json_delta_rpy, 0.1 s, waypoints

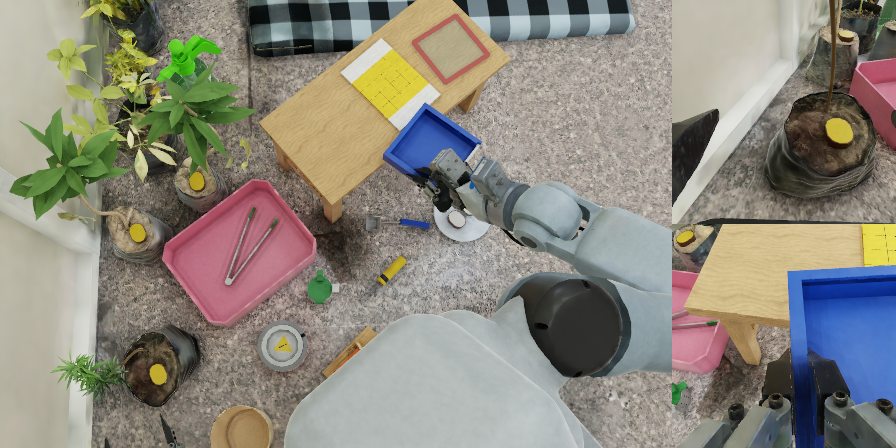R 300 -338 303, 72 14 -68, 20 -98 1, 9. L 291 325 206, 92 -27 -28, -28 -96 1, 101. Camera 96 18 1436, 19 -16 -97, -65 -76 0

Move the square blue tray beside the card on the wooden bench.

{"right": {"position": {"x": 15.4, "y": 18.0, "z": 10.6}, "rotation": {"roll": 0.6, "pitch": -1.4, "yaw": -3.8}, "grip": 0.00}}
